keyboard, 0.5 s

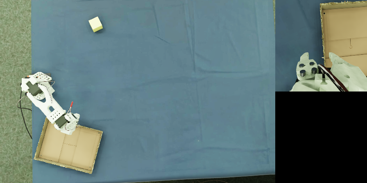R -200 1127 -26, 8 99 -9, -32 -6 -94, 39. Camera 1209, 3 100 8, 100 -3 0

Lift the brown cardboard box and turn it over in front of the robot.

> a9 f4 s11 i2 q5 j3 x1
